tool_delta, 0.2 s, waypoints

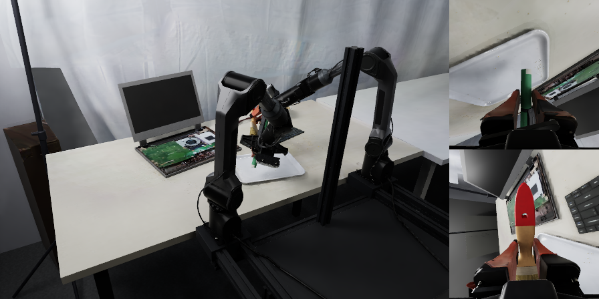R 116 504 1187, -83 55 1, 54 81 22, 25. L 117 579 1029, -24 81 54, -95 -30 3, 18. Camera 665, 0 48 88, 100 0 0

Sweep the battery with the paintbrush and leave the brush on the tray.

R535485459499499501475 L500500500500500500482
